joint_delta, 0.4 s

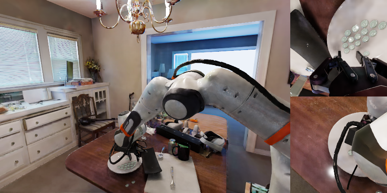R joints 18 57 -26 -88 13 141 62, 687 -84 32, -2 -22 -98, 94 33 -9, 50. Camera 123 515 621, 61 -77 -20, -78 -62 0

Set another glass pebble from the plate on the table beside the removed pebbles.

R495505507498505516498499
